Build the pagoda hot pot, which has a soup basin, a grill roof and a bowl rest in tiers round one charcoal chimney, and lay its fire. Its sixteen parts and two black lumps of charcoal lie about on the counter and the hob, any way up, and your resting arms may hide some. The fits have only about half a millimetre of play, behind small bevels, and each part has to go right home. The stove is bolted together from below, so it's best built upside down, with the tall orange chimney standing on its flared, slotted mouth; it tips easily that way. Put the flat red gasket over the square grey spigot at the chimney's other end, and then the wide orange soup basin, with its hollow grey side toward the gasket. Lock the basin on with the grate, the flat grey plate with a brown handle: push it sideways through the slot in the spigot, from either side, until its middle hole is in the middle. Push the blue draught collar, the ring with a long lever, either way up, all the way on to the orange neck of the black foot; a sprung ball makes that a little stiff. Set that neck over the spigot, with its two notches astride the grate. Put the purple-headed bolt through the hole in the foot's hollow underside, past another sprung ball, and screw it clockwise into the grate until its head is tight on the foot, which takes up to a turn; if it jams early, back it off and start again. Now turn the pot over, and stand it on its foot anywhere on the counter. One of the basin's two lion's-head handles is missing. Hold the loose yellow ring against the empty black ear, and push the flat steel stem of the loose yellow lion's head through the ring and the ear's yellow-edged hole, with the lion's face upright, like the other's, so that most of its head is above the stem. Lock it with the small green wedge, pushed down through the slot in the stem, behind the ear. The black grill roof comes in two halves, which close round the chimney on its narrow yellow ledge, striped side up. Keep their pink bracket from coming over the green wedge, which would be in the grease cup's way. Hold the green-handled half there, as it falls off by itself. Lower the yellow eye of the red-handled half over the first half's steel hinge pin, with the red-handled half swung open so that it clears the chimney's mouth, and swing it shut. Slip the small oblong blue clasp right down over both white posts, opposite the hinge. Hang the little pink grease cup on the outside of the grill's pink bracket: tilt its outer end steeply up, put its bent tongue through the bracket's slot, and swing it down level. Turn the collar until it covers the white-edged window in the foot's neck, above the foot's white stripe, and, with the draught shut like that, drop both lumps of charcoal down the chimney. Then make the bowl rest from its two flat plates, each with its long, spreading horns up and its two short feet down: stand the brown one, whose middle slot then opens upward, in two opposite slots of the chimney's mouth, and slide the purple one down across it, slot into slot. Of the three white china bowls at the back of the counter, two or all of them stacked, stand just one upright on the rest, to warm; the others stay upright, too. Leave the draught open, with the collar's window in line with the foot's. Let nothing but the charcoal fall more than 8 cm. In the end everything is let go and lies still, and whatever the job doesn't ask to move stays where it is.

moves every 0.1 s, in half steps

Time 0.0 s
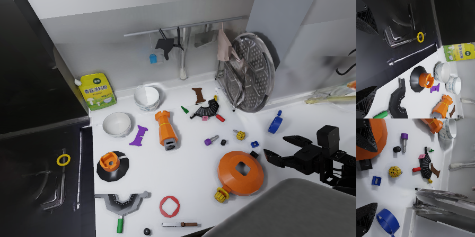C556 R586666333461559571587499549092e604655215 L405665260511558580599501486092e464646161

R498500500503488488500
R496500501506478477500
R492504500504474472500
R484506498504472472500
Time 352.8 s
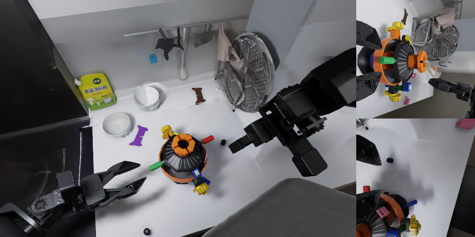C556 R551645319482597518412492453047e637569283 L474653302585525547549499413042e397588207

R608534503511506507500e589564408
R609538493511506505500e579568399
R605544480509506504500e567570390
R599548472507508504500e554570385
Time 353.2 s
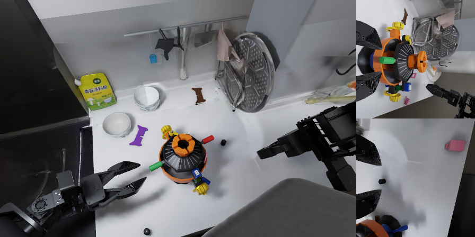C556 R574653317480594526411494456047e653583262 L474653302585525547549499413042e397588207

R595552463506510501500e540568382
R586552457506510499500e526572381
R575552452506508499500e511570381
R566550446504508499500e500562387
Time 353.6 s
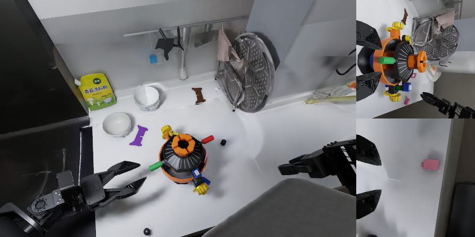C556 R592664308483593532408497461047e657597238 L474653302585525547549499413042e397588207

R560548444502510499500e490558393
R550546444500510498500e482552403
R541542446499510498500e477544414
R532538450499510498500e474538426
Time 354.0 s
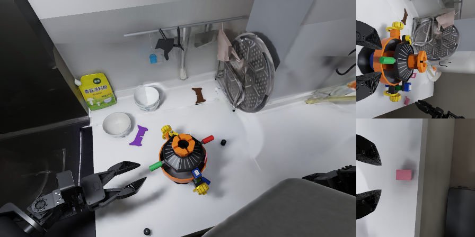C556 R603673297488593534405499468047e654607219 L474653302585525547549499413042e397588207

R525532456499508498500e473532438
R517526463499506498500e477524451
R512518474e482518465
R506510483498502500500e488510481
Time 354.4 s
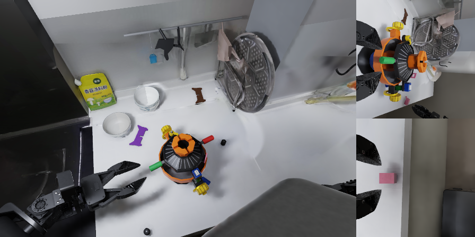C556 R606678291491594533404501471047e650612210 L474653302585525547549499413042e397588207

R501504494e496504493
hold
hold
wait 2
R498520508500500500505
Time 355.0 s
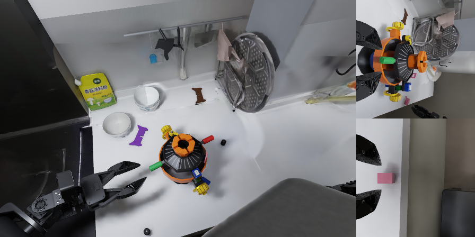C556 R607679291491594533404501471047e649612209 L474653302585525547549499413042e397588207

R495536513500500500505
R492528508
R492524506e511480505
R496524509e515470506
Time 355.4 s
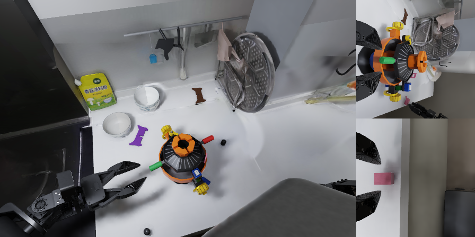C556 R606685294491594534404501472051e649613211 L474653302585525547549499413042e397588207

R496524499
R496520499
R498516501
R497512505e507486506
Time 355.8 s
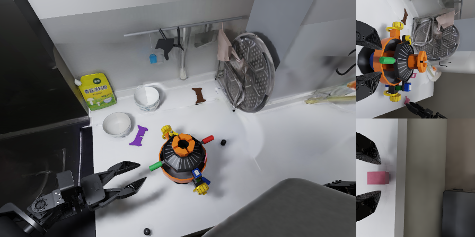C556 R605688294491594533404501472051e650612212 L474653302585525547549499413042e397588207

R497512505e509484506
R500514498
R498514500
R498510501
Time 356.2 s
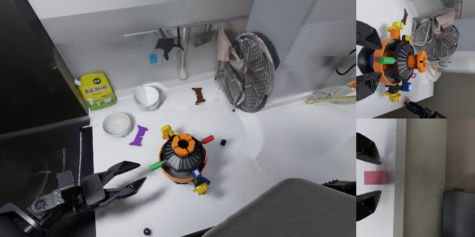C556 R605691295491594533404501472051e651611213 L474653302585525547549499413042e397588207

R498504501500500502460
R500500502500500500460
R501500502500500500460
R500500502500500500476
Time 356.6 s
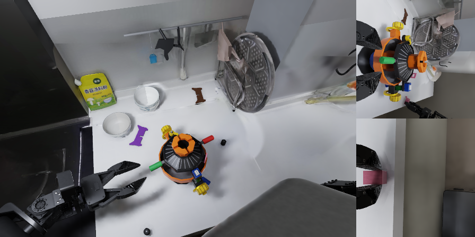C556 R605691295491594532404500472025e651611214 L474653302585525547549499413042e397588207

R500498500502500500476
R500498500502500500476
Re503494503
hold
